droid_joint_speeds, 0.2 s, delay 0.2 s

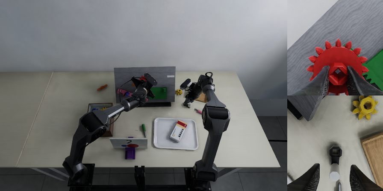R joints 4 124 -96 11 61 -58, 454 -296 84, 13 16 -98, 76 -65 0, 43. L joints -48 120 -94 64 36 -44, 480 -14 202, 85 -9 -52, -40 -75 -53, 25. Camera -168 -41 1030, 56 3 -83, 4 -100 -1

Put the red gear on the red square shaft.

[0.00, 0.00, 0.00, 0.00, 0.00, 0.00, 0.55, 0.00, 0.00, 0.00, 0.00, -0.01, -0.01, 1.00]
